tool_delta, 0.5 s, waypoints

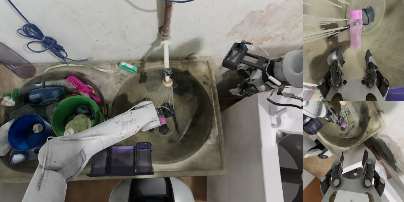R 269 519 217, -30 93 19, 57 1 82, 60. L -13 915 168, 2 100 9, 34 8 -94, 65. Camera 854, 0 96 30, 100 0 0

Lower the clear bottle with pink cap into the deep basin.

R500500500500500500501 L483449390497535490501
